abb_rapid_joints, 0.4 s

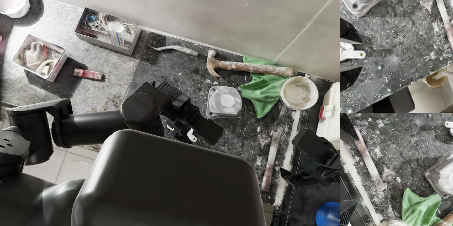R joints 87 -87 -52 -134 -33 42 20, 270 -321 128, 18 21 -96, 92 -38 9, 98. L joints -19 26 -64 -116 -45 47 -80, 244 -30 79, -12 -31 -94, -93 36 0, 41. Camera 107 1 977, 20 7 -98, 32 -95 0
T_ROB_R: MoveAbsJ [86.6,-87.1,-51.6,-134.4,-32.9,41.7,19.6], vmax, fine, tool0;
T_ROB_R: g_MoveTo 98.4;
T_ROB_L: MoveAbsJ [-19.3,25.7,-63.8,-116.0,-45.2,46.6,-80.0], vmax, fine, tool0;
T_ROB_L: g_MoveTo 41.0;

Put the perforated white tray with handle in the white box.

T_ROB_R: g_MoveTo 99.6;
T_ROB_L: MoveAbsJ [-18.6,25.1,-63.7,-112.3,-43.8,44.0,-76.7], vmax, fine, tool0;
T_ROB_L: g_MoveTo 40.1;
